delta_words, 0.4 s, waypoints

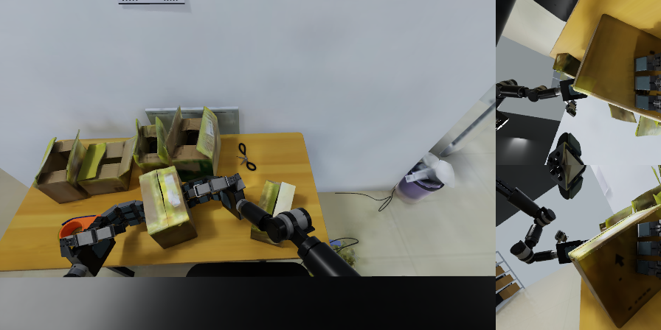R -180 660 352, -85 -21 -49, 35 -92 -20, 114, tips -110 -42 144, -161 -172 124, -135 -192 120, -108 -212 117. L -352 679 268, 97 -22 6, 15 83 54, 114, tips -110 43 144, -158 170 124, -131 189 121, -106 211 118. Base. Head 0 54. Camera 860, 0 81 58, 100 0 0

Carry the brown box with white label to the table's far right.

R left 1 up 21 near 3 tipaway 0 close 1t500500500i500500498m500500499r500500499 L right 1 up 21 tipaway 0t501500500i500500499m500500499r500500499 B500500500 E500500
